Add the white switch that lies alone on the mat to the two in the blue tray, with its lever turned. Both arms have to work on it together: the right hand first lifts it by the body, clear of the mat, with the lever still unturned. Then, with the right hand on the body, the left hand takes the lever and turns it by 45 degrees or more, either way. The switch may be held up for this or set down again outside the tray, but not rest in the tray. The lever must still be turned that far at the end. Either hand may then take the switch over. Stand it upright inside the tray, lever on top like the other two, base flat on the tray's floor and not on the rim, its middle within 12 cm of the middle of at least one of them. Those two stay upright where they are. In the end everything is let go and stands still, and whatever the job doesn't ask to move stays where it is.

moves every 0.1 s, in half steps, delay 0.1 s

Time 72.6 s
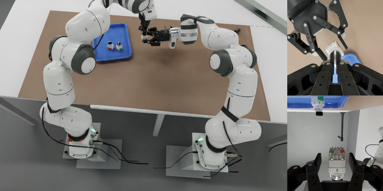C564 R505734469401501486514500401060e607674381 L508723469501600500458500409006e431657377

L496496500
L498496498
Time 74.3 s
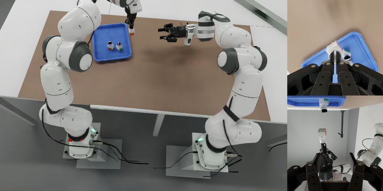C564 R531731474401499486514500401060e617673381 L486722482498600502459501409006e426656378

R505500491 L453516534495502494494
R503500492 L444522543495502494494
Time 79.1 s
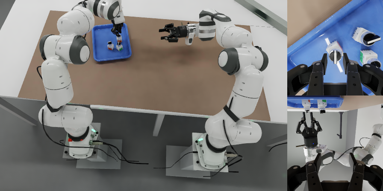C564 R532730473401501485515500401060e617672380 L464756497501600500458500409034e419663389

L502432496
L497400488
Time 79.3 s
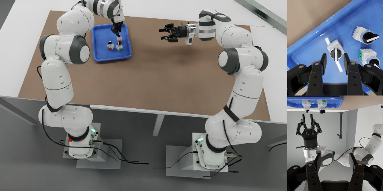C564 R532730473401501485515500401060e617672380 L463752497500600500458500409036e419663388

L492378481
L479386464
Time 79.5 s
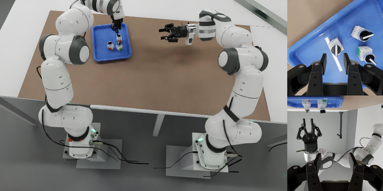C564 R532730473401500485515500401060e617672380 L463747497500600500458500409036e419662387

L467404451
L467442453
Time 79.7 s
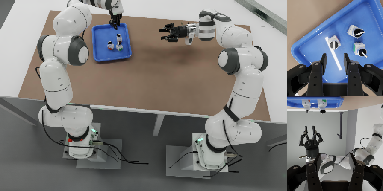C564 R532730473401500485515500401060e617672380 L461735495500600500458500409036e419659384

L472472456
L480494462
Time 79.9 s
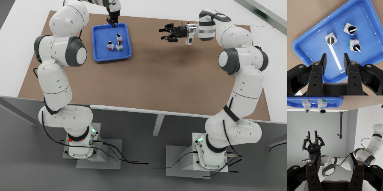C564 R532730473401500485515500401060e617672380 L459732494500600501459501409036e418657382

L487504465
L493506470
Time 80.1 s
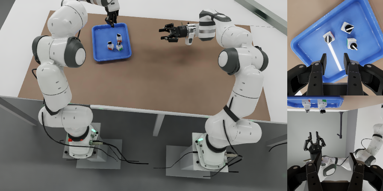C564 R532730473401500485515500401060e617672380 L458731492500600500458500409036e417656380

L496506476
L496504480
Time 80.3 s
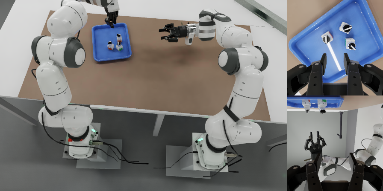C564 R532730473401500485515500401060e617672380 L458731491500600500458500409036e417656380

L496502482
L496502482
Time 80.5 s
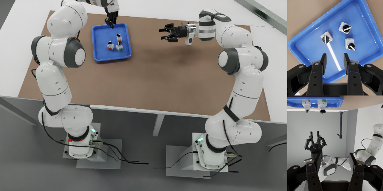C564 R532730473401500485515500401060e617672380 L458731491500600499458499409036e417655379

L499502484
L497502486
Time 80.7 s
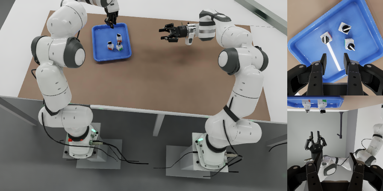C564 R532730473401500485515500401060e617672380 L457731491500600499458499409036e417655379

L499502490
L499504494
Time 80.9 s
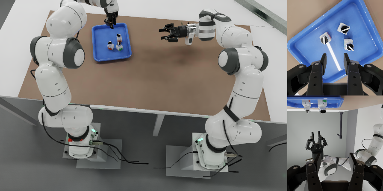C564 R532730473401500485515500401060e617672380 L457731489501600500458500409036e417654378

L500504498
hold
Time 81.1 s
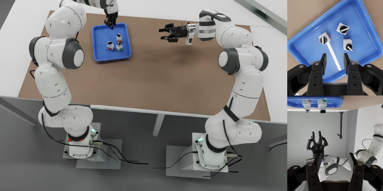C564 R532730473401500485515500401060e617672380 L457731489501600500458500409036e417653377

L500502504
L500500504
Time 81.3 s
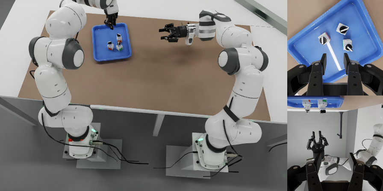C564 R532730473401500485515500401060e617672380 L457731488501600500458500409036e417653376

L502500504
L502500504
L502500504
L502500504
L502500504
L502500504
L502500504
L502500504
L502500504
L502500504
L502500504
L502500504
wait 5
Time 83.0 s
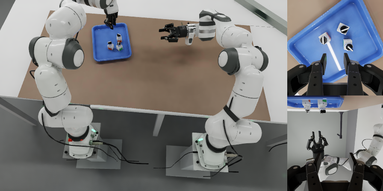C564 R532730473401500485515500401060e617672380 L457731489501600500458501409036e417653377

hold
hold
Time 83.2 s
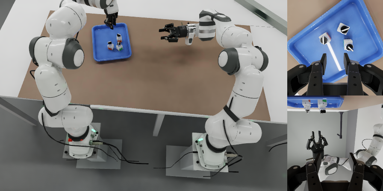C564 R532730473401500485515500401060e617672380 L457732489501600500458501409036e417654377

hold
hold
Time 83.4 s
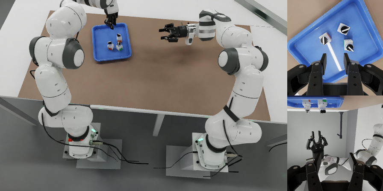C564 R532730473401500485515500401060e617672380 L457732489501600500458501409036e417654377

hold
hold
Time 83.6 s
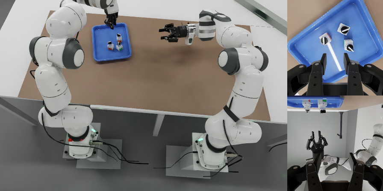C564 R532730473401500485515500401060e617672380 L458731489501600500458501409036e417654377

hold
hold
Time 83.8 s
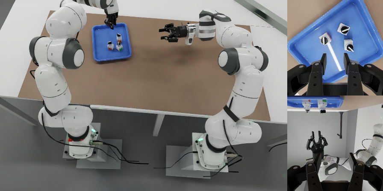C564 R532730473401500485515500401060e617672380 L458731489501600500458501409036e417654377

hold
hold
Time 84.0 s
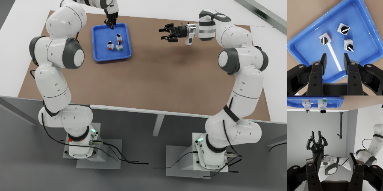C564 R532730473401500485515500401060e617672380 L458731489501600500458501409036e417654377

hold
hold
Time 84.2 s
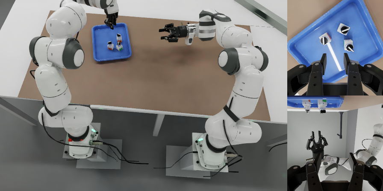C564 R532730473401500485515500401060e617672380 L458731489501600500458500409036e417654377

hold
hold
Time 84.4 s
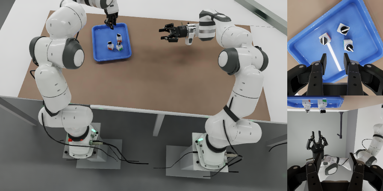C564 R532730473401500485515500401060e617672380 L457732489501600500458500409036e417654377

done
